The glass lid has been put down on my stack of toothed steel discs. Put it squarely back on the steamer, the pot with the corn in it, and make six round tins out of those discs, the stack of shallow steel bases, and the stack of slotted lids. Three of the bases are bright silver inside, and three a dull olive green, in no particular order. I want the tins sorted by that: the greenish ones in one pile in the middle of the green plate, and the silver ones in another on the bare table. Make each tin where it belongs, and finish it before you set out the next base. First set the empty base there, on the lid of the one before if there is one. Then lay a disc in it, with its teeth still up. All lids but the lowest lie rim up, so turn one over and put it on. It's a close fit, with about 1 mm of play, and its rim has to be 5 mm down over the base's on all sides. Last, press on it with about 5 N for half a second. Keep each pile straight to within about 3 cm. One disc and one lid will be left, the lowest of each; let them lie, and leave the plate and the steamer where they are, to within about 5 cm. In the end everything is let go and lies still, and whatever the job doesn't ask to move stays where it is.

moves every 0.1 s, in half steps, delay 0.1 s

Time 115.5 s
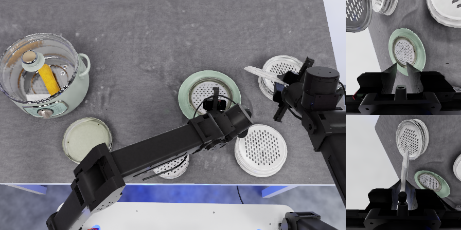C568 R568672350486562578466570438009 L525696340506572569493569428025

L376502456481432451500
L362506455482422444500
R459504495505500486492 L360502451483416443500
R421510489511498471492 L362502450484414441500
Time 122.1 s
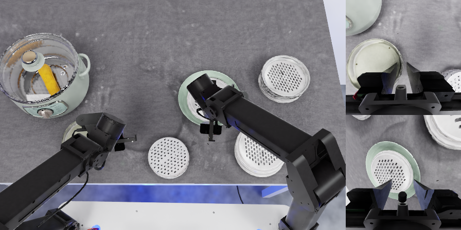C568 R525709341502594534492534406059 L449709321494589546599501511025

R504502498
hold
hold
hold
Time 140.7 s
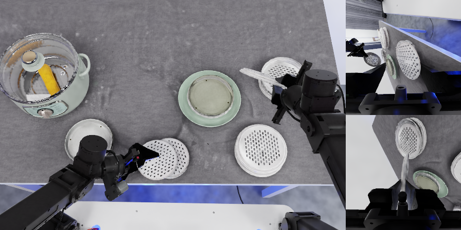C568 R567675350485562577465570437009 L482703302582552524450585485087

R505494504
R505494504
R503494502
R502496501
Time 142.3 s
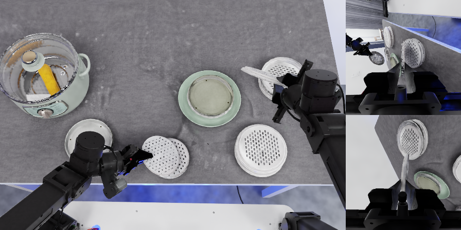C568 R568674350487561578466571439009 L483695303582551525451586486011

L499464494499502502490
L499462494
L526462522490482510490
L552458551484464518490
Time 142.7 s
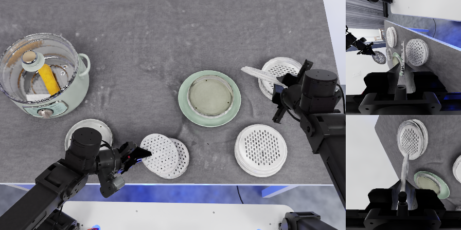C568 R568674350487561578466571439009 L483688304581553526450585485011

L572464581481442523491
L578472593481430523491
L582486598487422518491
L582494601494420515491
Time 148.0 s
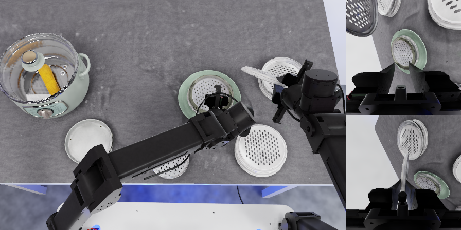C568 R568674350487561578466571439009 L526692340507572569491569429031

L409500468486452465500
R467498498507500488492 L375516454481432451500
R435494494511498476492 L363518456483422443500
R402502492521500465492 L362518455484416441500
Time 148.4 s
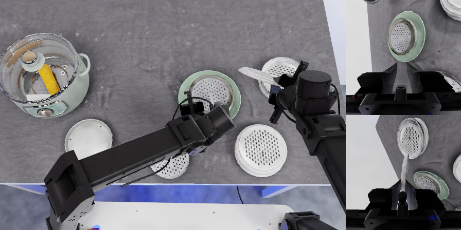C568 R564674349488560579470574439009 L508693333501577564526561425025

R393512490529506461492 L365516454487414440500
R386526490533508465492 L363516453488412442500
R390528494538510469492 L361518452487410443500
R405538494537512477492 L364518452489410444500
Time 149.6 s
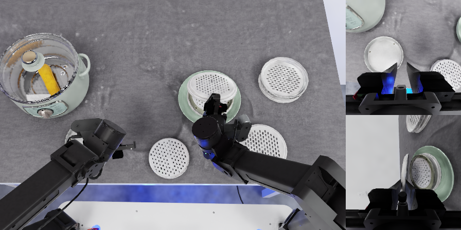C568 R527689346508530595497595470009 L451700313495589544599500511025

R504506498 L499496502
R503506500 L499496502
R503504500
hold
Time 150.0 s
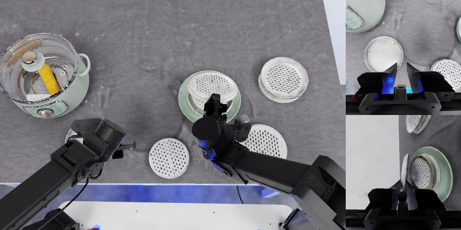C568 R527690346508531595498595469009 L451700313495589544599500511025

hold
hold
hold
hold
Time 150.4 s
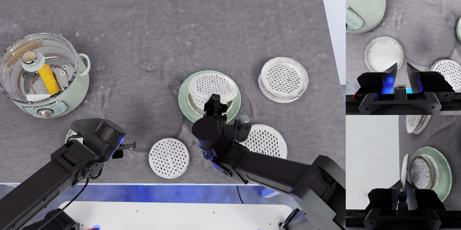C568 R527690346508531595498595469009 L450700314494589545599501511025

R501506496 L497522520
R503512490 L496544542
R499508492 L498556546
R497504498 L504552538
L506542522
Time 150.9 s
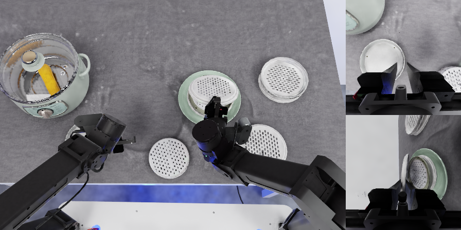C568 R528691345509531595499595469009 L449707320492589544599503512025

L506536509
L505520504
L503508502
L504502501
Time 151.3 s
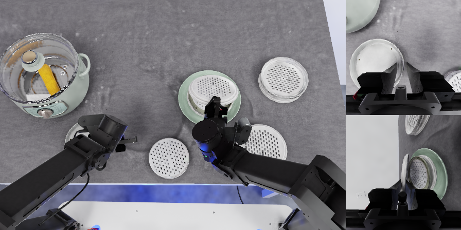C568 R528691345509531595499595469009 L449713322493589545599502511025

L503504500
L503504500
L503504500
hold
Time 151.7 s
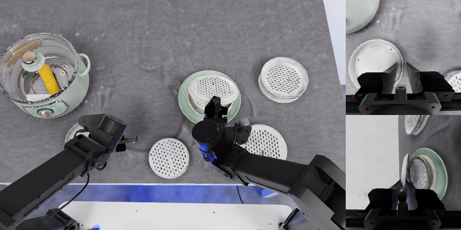C568 R528691345509530595498595470009 L450713322494589545599501511025

hold
hold
hold
hold
R500510497492498501540
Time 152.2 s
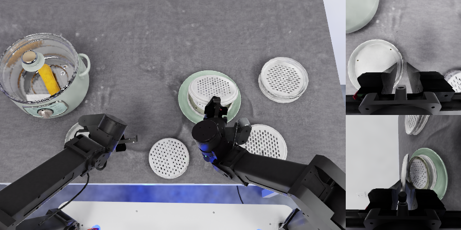C568 R528691345509530595498595470009 L450713322494589545599501511025

R501522496483498503540
R503514500476500502540
R504500505472504504523
R505500506469504505509
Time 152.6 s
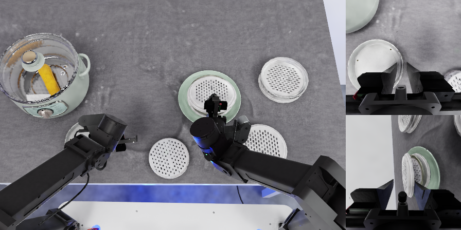C568 R527695344507542590498591458053 L450713322494589545599501511025

R509510502465504504500
R510518500463502503500
R508518499463502503500
R507522490460502500500
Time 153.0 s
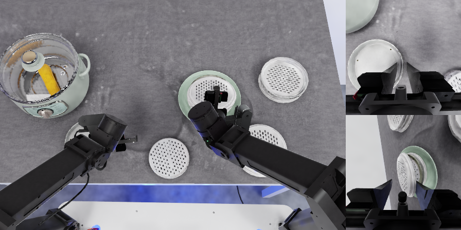C568 R527696345506561579495579439058 L450713322494589545599501511025

R505520484459502502500
R506520482456502502500
R506518485453502503500
R507520483454502501500
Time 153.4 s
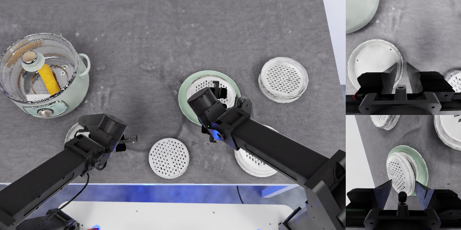C568 R526700343504581559494559420058 L450713322494589545599501511025

R507522478454502501500
R502520474466502499500
R499514474477502501500
R501506486491502498500
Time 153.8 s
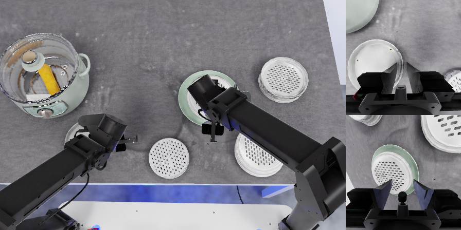C568 R526704339502593536493536407058 L450713322494589545599501511025

R501500496
R503498502
R505496504
R505496504
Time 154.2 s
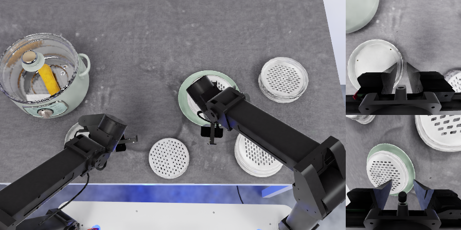C568 R525705337502594533493533406058 L450713322494589545599501511025

R506496505
R504496505
R504496505
R503498502
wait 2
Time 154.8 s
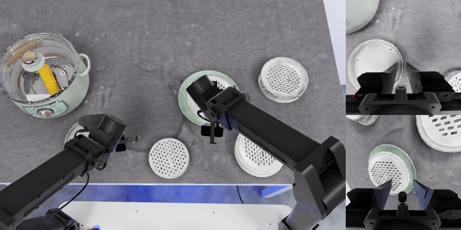C568 R526704338503594534492534406058 L450713322494589545599501511025

hold
R503502512
R502504524
R503504532
R502502531
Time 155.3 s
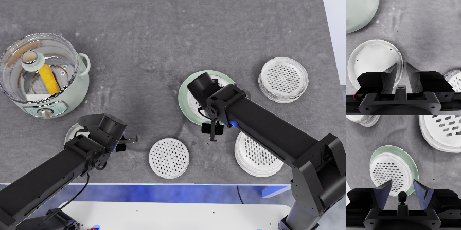C568 R527705340504594534491534407058 L450713322494589545599501511025

R499500524
R499500519
R496496495
R495490476
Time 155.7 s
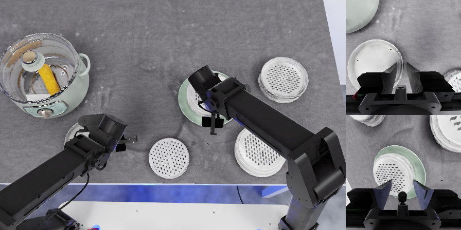C568 R527705344504594535491535407058 L450713322494589545599501511025

R493472475
R495454484
R501458533
R504470572
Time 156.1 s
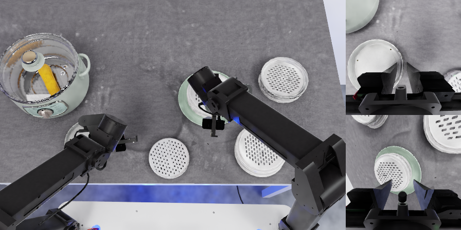C568 R526699342504594535492535407058 L450713322494589545599501511025

R509506602
R509530606
R504528565494496501500
R499514522
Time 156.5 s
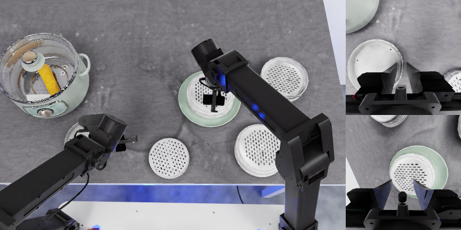C568 R529699361505594535490535407058 L450713322494589545599501511025

R491500498
R492500497
R493500500
R493500500
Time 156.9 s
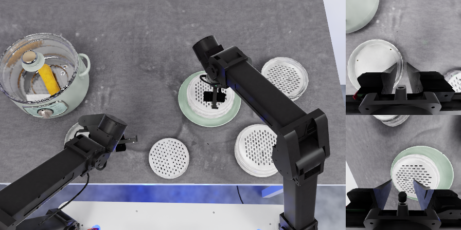C568 R529700362504594534491534406058 L450713322494589545599501511025

R496502499
R498504499
hold
hold
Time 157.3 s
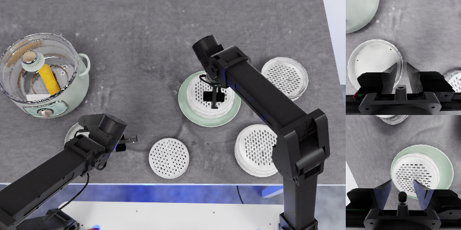C568 R528700362503594533492534406058 L450713322494589545599501511025

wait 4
R499504504500500500529
R500510510500500500529
R500516513500500500518
R502510511
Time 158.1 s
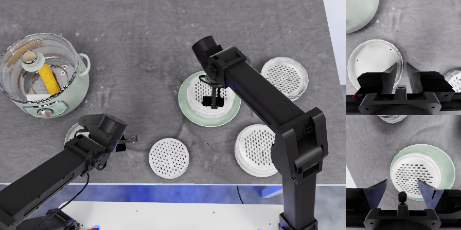C568 R528701362503594533492533406085 L450713322494589545599501511025

R502510504
R503510502
R504510501
R504510501
R504510501
R503510502
R504510501
R504510501
R504510501
R504510501
R504510501
R504510501
R503510502
R504510501
R504510501
R504510501
R504510501
R504510501
R500500500
R500500500500500500500
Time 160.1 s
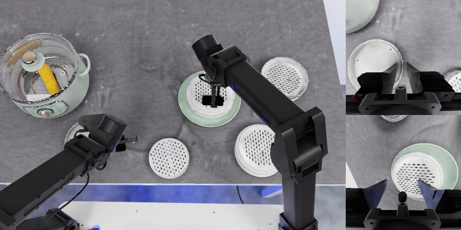C568 R528701363503594534492534406086 L450713322494589545599501511025

hold
hold
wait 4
R501492498 L500500500500500500476
R501482498 L500498500502500501476
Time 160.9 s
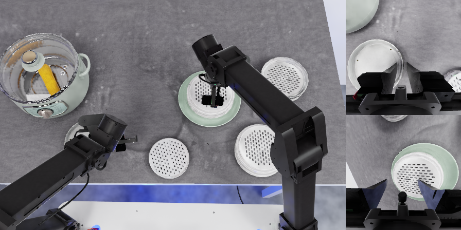C568 R528701363503594534492534406086 L449713322494589545599502511019

R501458498 L501498498501500498488
R500438500
R522456497498466489500 L502490501
R547484490492434477500 L502480501
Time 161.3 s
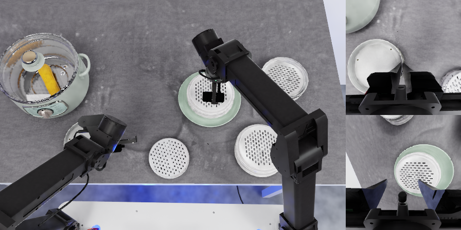C568 R528695363503594534495534406086 L449713321494589545599502511003

R569500491489404467500 L500458503
R573502492492390464500 L500440507
R573498492493380465500 L537442497500520503498
R572498494494378468500 L575452483496542505498
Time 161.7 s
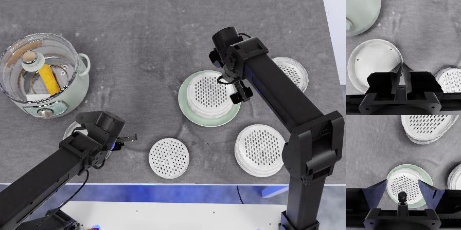C568 R541696361503596527551522417086 L451706321496590544600500509003

R571498495495378469500 L609460474492562507498
R571498495496376472500 L621460470492570507498
R570496497497376473500 L630464469494576505498
R570496497499376474500 L631468468495578504498
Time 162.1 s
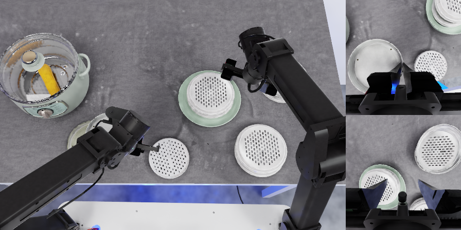C568 R555698358501597522596505474086 L472699316510592537596502471003

R570498497502374477500 L634476467496580502498
R570498497503374480500 L634480467497580500498
R568498498504374481500 L634484467500580497498
R567498497506374482500 L637486467501580496498
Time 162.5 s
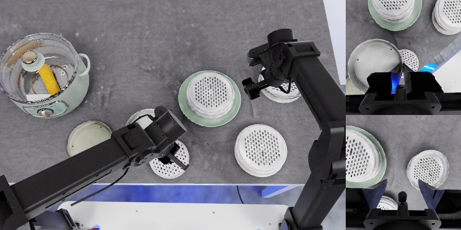C568 R570700356498598519588492547086 L497696309525594523570499429003

R567498497507374483500 L637488467504582495498
R567496497509374484500 L638490465502582494498
R566496499511372486500 L636496464503582492498
R567498497511372486500 L636502464503582490498
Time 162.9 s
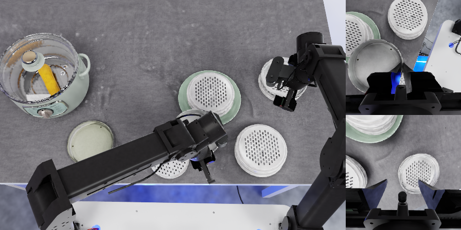C568 R585702355495598518531485594086 L523695303535593507527497404003

R561506495512378487500 L635512463504582488498
R555512496512386487500 L633518462504580485498
R529528501509424494500 L607528467502566487498
R508542506506462499500 L580534472501552488498
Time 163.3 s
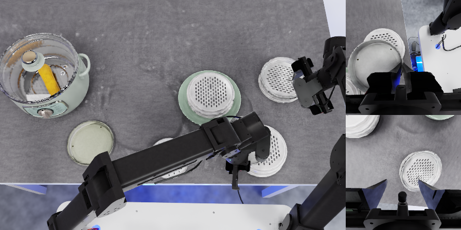C568 R597704354492598518462480591086 L549698296541591489479497402003

R494528505505486504500 L541534485502530494498
R494506505504496505500 L516532495502514497498
R495492506 L507516500502506497498
R495490504 L507506500
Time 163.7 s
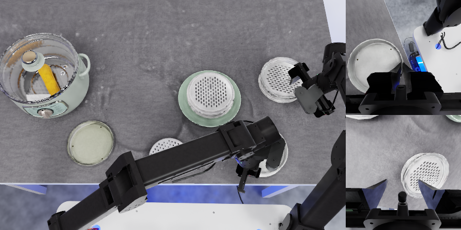C568 R598710354490598519452479585086 L556704294541590482463498407003

R495492504 L504504501
R495492504 L504504501
R496494502 L503504500
L503504500
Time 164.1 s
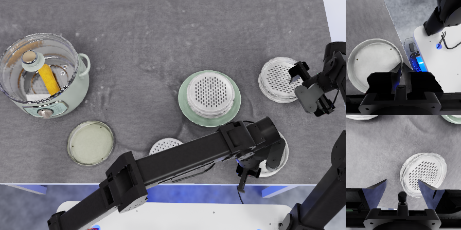C568 R597709355489597519452478585086 L556705294541589482462499408003

L503502500
hold
hold
R502500501500500497460 L502502501500500500514
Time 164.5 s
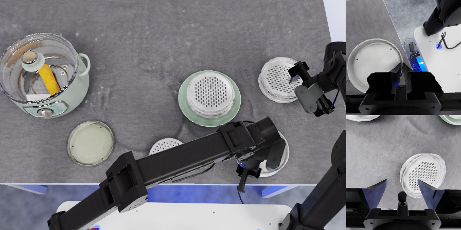C568 R597709354488597519453478585086 L556705294541589482462499408003

R504502501500502497460 L502502501500500500509
R503502500500502497460 L500492500500498500506
R503502500500500497460 L499480502
R503502500500500497462 L498456503
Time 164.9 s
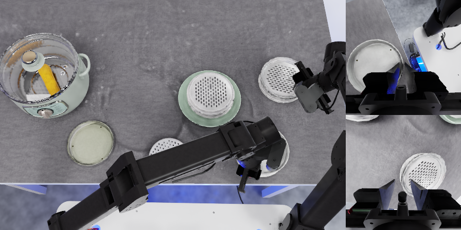C568 R597709355489597519453478585035 L557704294542589481461499408013

R503502500500500497478 L499436502
R503494500500500497495 L453450517519518494500
R500486500 L409474532537538490500
R510482483 L383476550556556484500
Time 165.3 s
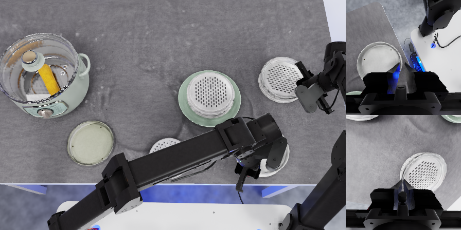C568 R598708354489598519453478586004 L551698293541590483454503411012

R518484466 L379466570567564480500
R526494455 L374468566572568486500
R524502453 L374470563573570492500
R515510474 L392474552564560498500
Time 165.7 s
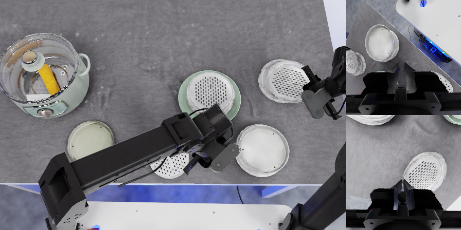C568 R601706348490598519454479586004 L526694304544590500427536441012

R505514494 L411476543554550500500
R498510503 L451482526533530499500
R498506503 L482486511516514499500
R496504502 L499490502506504499500
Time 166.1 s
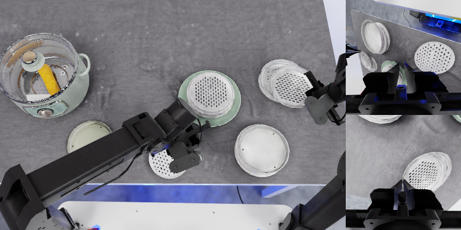C568 R603708346491598519453479586004 L512691311546588513416547474012

R497502500 L499492502
R496502502 L497492500
R496502502 L497492500
L497492500
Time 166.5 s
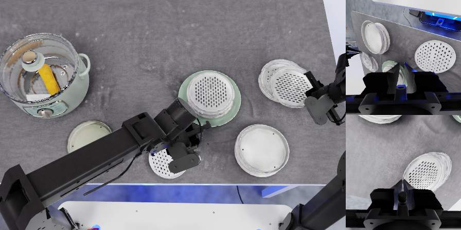C568 R603708346490598519453479586004 L512691311546588513416548476012

L498496499
hold
hold
hold
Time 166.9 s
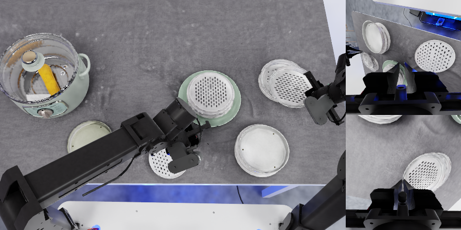C568 R602708346490598519453478586004 L512691311546588514416548476012

hold
R500496500500500500540 L521520505498500499540
R500490500500500500540 L539540511498500499540
R502480497526500515540 L543558512500500500540
R503470492553500529540 L539560511501498498540
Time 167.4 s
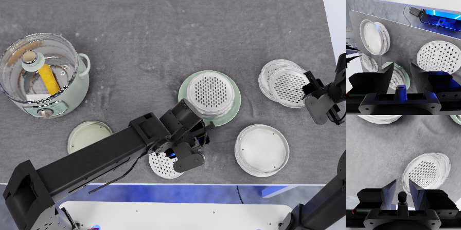C568 R602708346488597521453476585040 L516695312546588513415547476050

R502466504573498539540 L523550509501498498532
R497468520582498541526 L508540503501498498517
R491478528580498537509 L502520501
R492484531577498534500 L503508502
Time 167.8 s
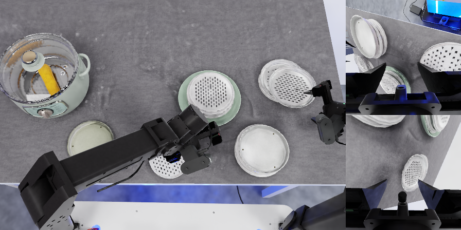C568 R602705344467575557466434567086 L519704313546588514416548476087

R489494542549500521500 L503502502
R486504546524500508500
R485502544507502500500
R488502533
